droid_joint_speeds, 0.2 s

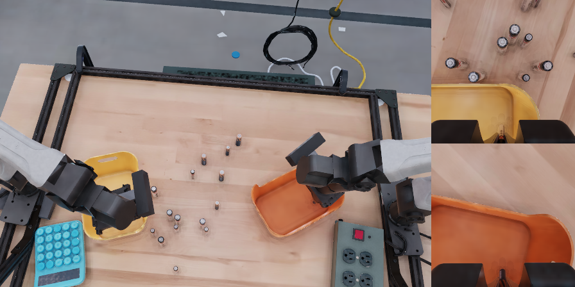R joints -6 74 39 -42 14 44, 13 -253 49, 24 22 -95, 70 -72 1, 7. L joints -15 82 46 -38 -11 -37, -84 224 58, 9 -32 -94, -95 -30 1, 7. Camera -307 -7 967, 44 1 -90, 7 -100 2

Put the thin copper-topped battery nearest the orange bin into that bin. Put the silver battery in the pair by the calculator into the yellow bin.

[0.02, 0.01, -0.08, 0.07, 0.02, 0.07, 1.00, 0.00, 0.04, -0.08, 0.12, 0.00, 0.00, 1.00]
